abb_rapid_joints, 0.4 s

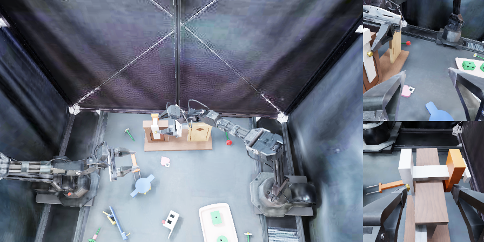R joints -39 24 1 86 40 -104, 264 83 194, -8 92 -38, 100 8 0, 61. L joints 11 -44 73 -15 -21 3, 77 168 237, 27 -95 -15, -94 -29 18, 62. Camera -240 -37 1267, 44 1 -90, 4 -100 1
T_ROB_R: MoveAbsJ [-39.4,24.1,1.0,86.0,40.0,-104.1], vmax, fine, tool0;
T_ROB_R: g_MoveTo 61.4;
T_ROB_L: MoveAbsJ [10.9,-44.4,73.3,-14.6,-21.2,2.7], vmax, fine, tool0;
T_ROB_L: g_MoveTo 62.2;

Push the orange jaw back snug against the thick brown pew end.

T_ROB_R: MoveAbsJ [-39.4,23.9,1.0,85.9,40.0,-104.1], vmax, fine, tool0;
T_ROB_R: g_MoveTo 57.8;
